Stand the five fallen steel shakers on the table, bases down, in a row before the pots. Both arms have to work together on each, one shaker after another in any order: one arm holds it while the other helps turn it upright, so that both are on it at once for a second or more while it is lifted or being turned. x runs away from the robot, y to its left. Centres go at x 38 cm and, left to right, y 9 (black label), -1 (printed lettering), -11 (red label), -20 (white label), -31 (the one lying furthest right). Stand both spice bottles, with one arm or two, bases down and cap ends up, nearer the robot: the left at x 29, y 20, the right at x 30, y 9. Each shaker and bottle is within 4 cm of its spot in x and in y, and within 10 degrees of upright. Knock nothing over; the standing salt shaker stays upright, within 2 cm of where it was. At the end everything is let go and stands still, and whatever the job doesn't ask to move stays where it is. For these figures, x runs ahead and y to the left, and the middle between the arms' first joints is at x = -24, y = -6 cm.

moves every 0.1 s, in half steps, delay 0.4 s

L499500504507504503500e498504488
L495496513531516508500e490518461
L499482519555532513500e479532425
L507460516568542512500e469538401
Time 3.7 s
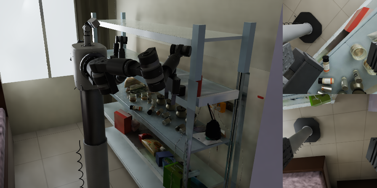C521 R539633574497600501533502406080e513576494 L439650794491599494536509593080e457650755

L517442507569544511500e462534396
L521438496560536507500e463528410
L517454490538524502500e474518442
L507480494515510500500e487508478
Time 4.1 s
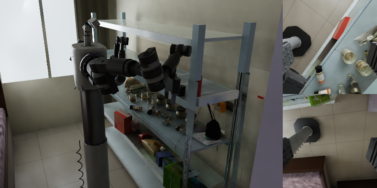C521 R539633574497600501533502406080e513576494 L439647798486596524550486585080e454654746

L498496499
hold
hold
L499498504
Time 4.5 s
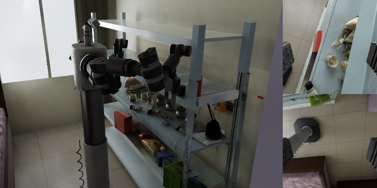C521 R539633574497600501533502406080e513576494 L443636797492581558568462563080e448658730

L499498504
hold
L497500503503502503500e496504500
L487502512507506514500e484518498
L473506524515510528500e465534495
L463506533521514539500e445552491
L456504539527520552500e425566487
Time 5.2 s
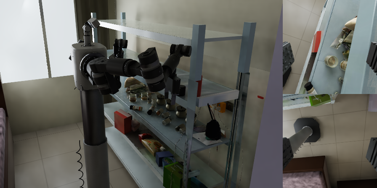C521 R539633574497600501533502406080e513576494 L443636797492581559568461562080e447659729

L454498540530526566500e404574481
L459492533531530577500e384576477
L471486525534534587500e365574472
L488480514535538596500e346568466
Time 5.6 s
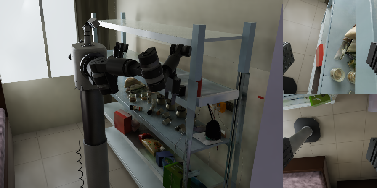C521 R539633574497600501533502406080e513576494 L437636803482569570581470551080e439667728

L510482497533542601500e334554463
L532490479533546606500e324538461
L552502456531548610500e314522460
L567520434531548610500e316502458
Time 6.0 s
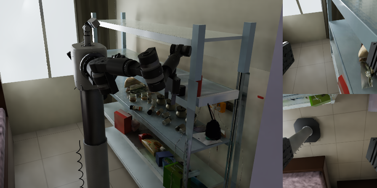C521 R539633574497600501533502406080e513576494 L431632810471534589595514526080e415681723

L577542415531550605500e318482459
L577562395529550600500e326466460
L568578379527548593500e340452464
L557588370525548583500e355442470
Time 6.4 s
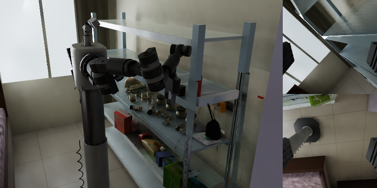C521 R539633574497600501533502406080e513576494 L439628805494493600564576509080e380687715

L541590370520546573500e372438475
L525584379518540561500e393440481
L512570395516534547500e415446485
L504554420510526534500e439458491
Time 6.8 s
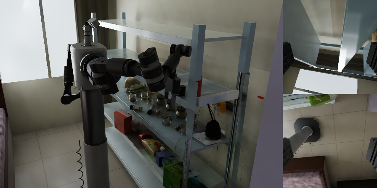C521 R539633574497600501533502406080e513576494 L456639782540483590504598517080e347681708

L500534452505516519500e464474494
L499514480501506507500e486488497
L498504495
hold
